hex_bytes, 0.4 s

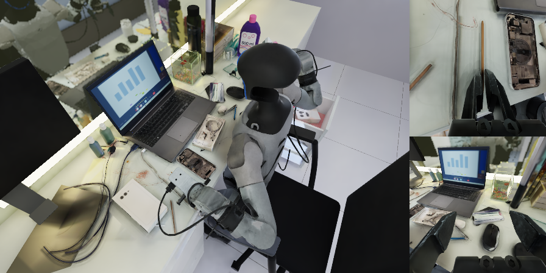R 174 535 764, -94 29 15, 17 5 98, 82. L -56 706 317, -30 79 54, 64 -26 73, 3. Camera 724, 0 80 60, 100 0 0

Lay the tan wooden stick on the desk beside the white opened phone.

8008008008008008000007FE7F780480B8057FFD06
